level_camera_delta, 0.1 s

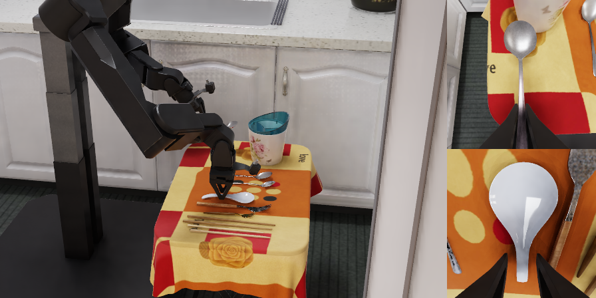R -3 1025 1726, -2 100 4, -10 4 -99, 33. L -63 952 2051, 57 81 -9, -17 1 -98, 9. Base. Camera 1052, 0 46 89, 100 0 0

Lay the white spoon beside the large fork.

R494485505501500502503 L505501467498500500491 B500500500
